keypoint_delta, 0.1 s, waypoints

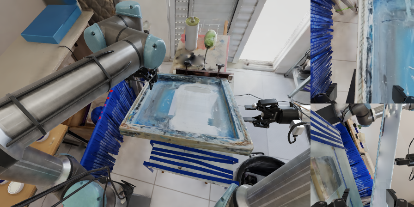R 299 633 317, -98 12 16, -5 -94 35, 62. L -135 538 425, -7 98 -20, 98 3 -20, 88. Camera 752, -11 84 53, 99 13 0

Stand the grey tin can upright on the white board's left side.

R501497506494481502505491505 L500500500500499500500500500
